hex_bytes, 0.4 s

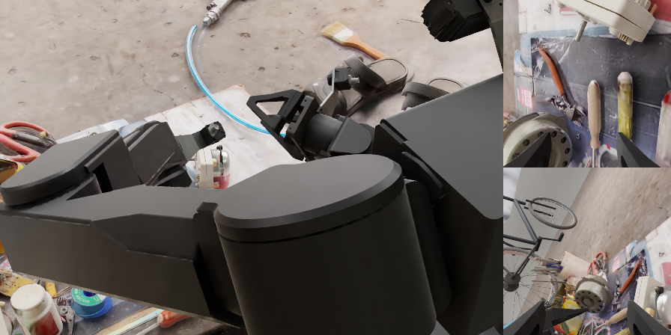R 14 784 998, -81 6 58, 33 86 39, 59. L -149 867 959, -15 77 62, 47 61 -64, 47. Camera 945, 0 67 75, 100 0 0

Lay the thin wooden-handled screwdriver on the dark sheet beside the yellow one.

80080080080080080066C81B7C27218107F57EE679
